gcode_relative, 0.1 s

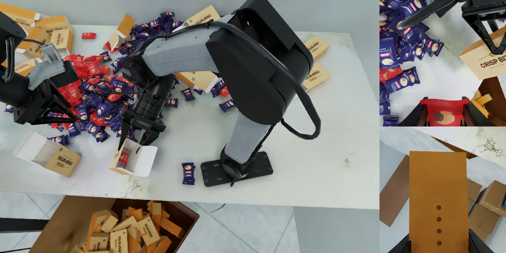R 72 -131 137, -66 58 -48, -33 -79 -52, 40. L 146 -24 212, -5 -45 -89, -91 -35 23, 29. Camera -121 -246 599, 43 -7 -90, -18 -98 -1

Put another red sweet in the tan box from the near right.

T1 G91 G1 X0.0 Y0.0 Z0.0 A0.0 B0.0 C0.0 S38.6
T2 G91 G1 X-6.8 Y-6.3 Z4.5 A-1.6 B-0.9 C-2.4 S18.1
